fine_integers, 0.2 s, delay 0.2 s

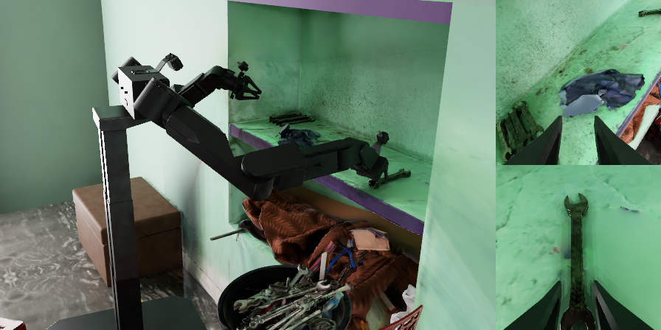R 615 -430 25, 70 21 -68, 29 -96 0, 34. L 457 162 171, 81 -43 -39, -56 -75 -35, 33. Camera -327 -1708 626, 35 87 -34, 93 -37 0
61472,-43021,2550,-27501,-4125,-11976,3365,45713,16161,17091,23297,-10930,17043,3327

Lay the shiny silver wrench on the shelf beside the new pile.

57370,-43002,6155,-27478,-4270,-12123,3814,45714,16157,17090,23287,-10932,17046,3397
